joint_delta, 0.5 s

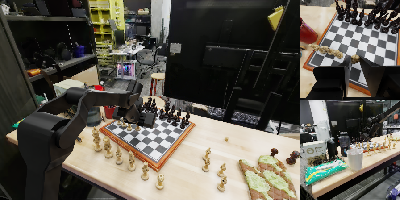R joints 3 114 87 -28 -1 -2, 510 29 95, 57 4 -82, 8 -100 0, 17. Camera 13 -218 524, 82 31 -48, 38 -93 4

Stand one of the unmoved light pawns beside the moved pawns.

R467501501497499504483
